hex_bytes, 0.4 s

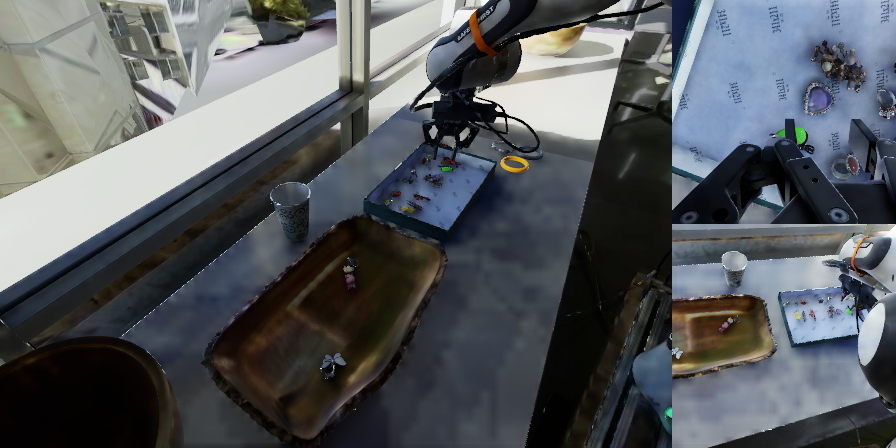R 268 504 844, -2 100 1, -98 -2 18, 44. Camera 574, -3 66 75, 100 4 0

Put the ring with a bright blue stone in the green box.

A768CA77C8057FF8038BA
